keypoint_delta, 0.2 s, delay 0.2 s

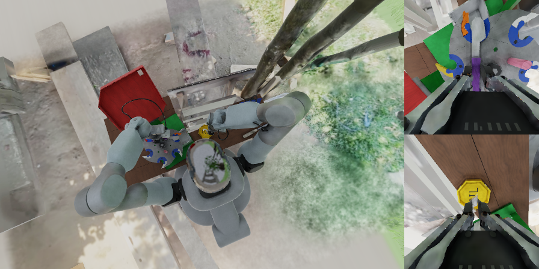R 45 1135 234, -16 99 2, -14 0 -99, 11. L -233 1075 175, 16 99 1, 7 -1 -100, 18. Camera 1626, 0 98 18, 100 0 0

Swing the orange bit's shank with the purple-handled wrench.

R500500500499500489502500510 L499498517496500512504500476
